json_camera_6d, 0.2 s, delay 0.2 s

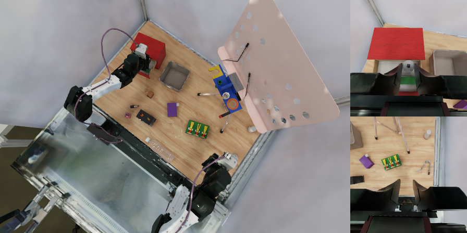R 187 204 780, 43 -48 76, 80 59 -8, 36. L -172 -349 1000, 38 -75 54, 91 42 -5, 34. Camera 1087, 1 -15 -99
{"right": {"position": [0.187, 0.204, 0.780], "rotation": [0.407, -0.648, -0.644, 0.805, 0.588, -0.082], "gripper": 0.036}, "left": {"position": [-0.172, -0.349, 1.000], "rotation": [0.186, -0.512, -0.839, 0.906, 0.419, -0.055], "gripper": 0.034}}

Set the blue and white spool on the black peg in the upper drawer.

{"right": {"position": [0.187, 0.204, 0.780], "rotation": [0.406, -0.648, -0.644, 0.805, 0.587, -0.083], "gripper": 0.036}, "left": {"position": [-0.173, -0.348, 1.003], "rotation": [0.184, -0.512, -0.839, 0.907, 0.418, -0.056], "gripper": 0.000}}
